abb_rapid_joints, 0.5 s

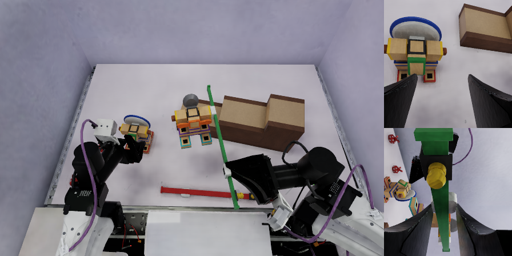R joints 48 30 28 5 -52 -88, 84 -49 303, -16 99 2, 0 -2 100, 30. L joints -3 22 20 -16 15 -10, 234 245 162, 91 -30 -29, -23 -94 25, 71. Camera -110 32 836, 51 2 -86, 1 -100 -2
T_ROB_R: MoveAbsJ [47.7,30.4,27.7,4.8,-51.9,-88.1], vmax, fine, tool0;
T_ROB_R: g_MoveTo 30.4;
T_ROB_L: MoveAbsJ [-3.4,21.7,19.9,-15.6,15.3,-10.5], vmax, fine, tool0;
T_ROB_L: g_MoveTo 71.0;

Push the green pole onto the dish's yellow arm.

T_ROB_R: MoveAbsJ [47.7,30.5,28.0,5.2,-51.9,-88.2], vmax, fine, tool0;
T_ROB_R: g_MoveTo 0.0;
T_ROB_L: MoveAbsJ [-5.9,21.1,15.0,-11.7,3.1,0.0], vmax, fine, tool0;
T_ROB_L: g_MoveTo 70.8;
